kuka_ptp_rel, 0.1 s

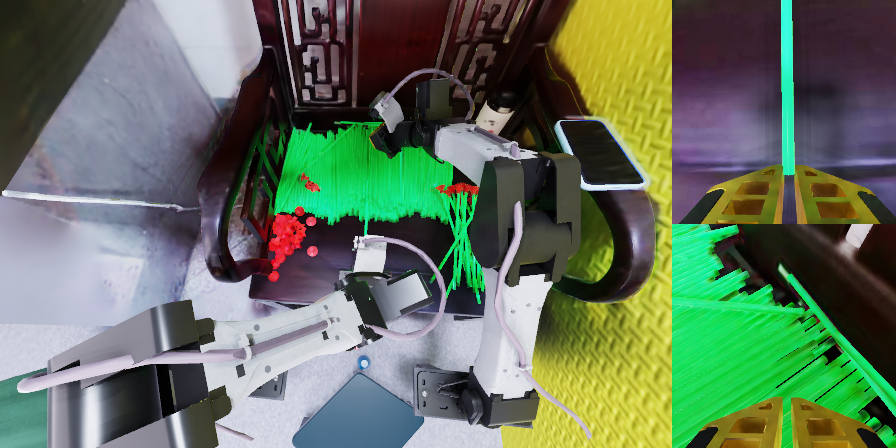R joints 11 139 104 -12 -34 -33, 569 -27 46, 44 66 -61, 84 -55 1, 3. L joints -63 98 48 -25 -29 -57, 218 -17 25, 54 2 -84, -2 -100 -3, 4. Camera 95 9 613, 36 7 -93, 9 -100 -4

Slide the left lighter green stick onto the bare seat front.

R: GRIP(2.6)
L: PTP_REL {A1 -2.69, A2 -0.50, A3 -0.31, A4 -1.92, A5 -0.57, A6 -3.01}
L: GRIP(0.0)
